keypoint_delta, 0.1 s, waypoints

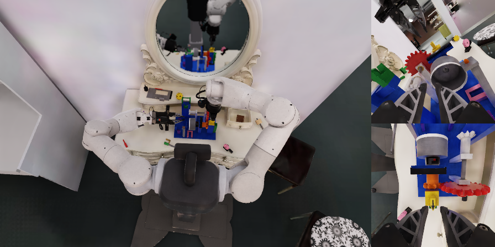R 156 1044 598, 0 100 -1, 7 1 100, 21. L -14 1119 627, 98 20 7, -6 60 -80, 14. Camera 1242, 1 88 47, 100 -1 0

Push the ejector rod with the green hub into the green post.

R501500499499500498499499507 L494498500501502497501497505
